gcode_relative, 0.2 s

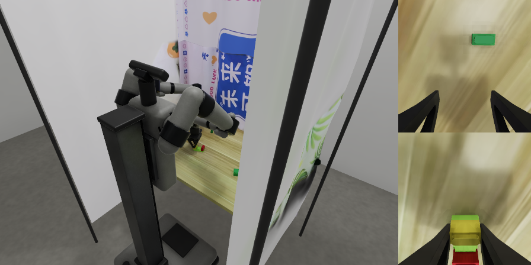R 350 91 31, 0 1 -100, 94 35 0, 30. L 561 182 84, 9 -15 -98, -87 -49 -1, 55. Camera -524 -661 912, 64 52 -56, 63 -77 0

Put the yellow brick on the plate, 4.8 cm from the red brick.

T1 G91 G1 X-0.1 Y0.2 Z0.4 A0.0 B-0.2 C0.0 S26.8
T2 G91 G1 X0.0 Y0.0 Z0.0 A0.0 B0.0 C0.0 S55.9
